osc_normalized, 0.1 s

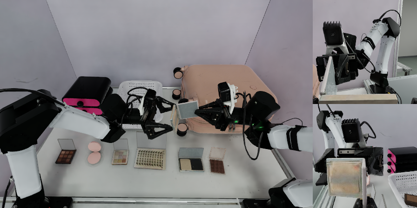R 220 -136 305, 6 99 10, 100 -5 -6, 3. L 187 -46 312, -25 -94 24, -97 26 1, 91. Camera -166 0 682, 75 1 -67, 1 -100 0

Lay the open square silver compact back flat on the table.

[-0.002, -0.043, 0.003, -0.014, 0.007, -0.034, 1.00, 0.007, 0.017, -0.010, 0.003, 0.000, 0.004, -1.00]
